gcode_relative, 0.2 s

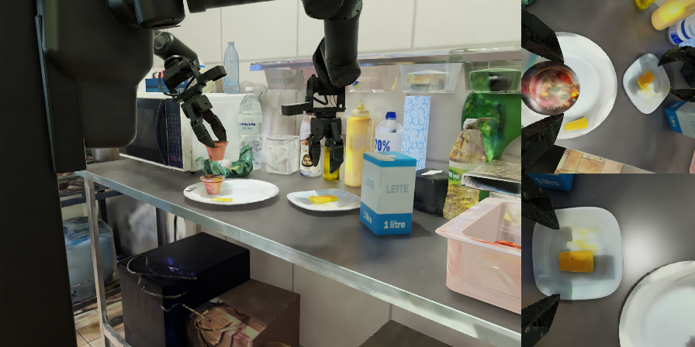R 485 -255 80, 0 -1 -100, 44 90 -1, 95. L 319 1 149, 24 -45 -86, -89 -45 -1, 78. Camera -396 -883 327, 69 69 -22, 71 -71 0

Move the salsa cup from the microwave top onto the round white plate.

T2 G91 G1 X-7.9 Y-18.3 Z-20.7 A0.0 B0.0 C-1.1 S67.5
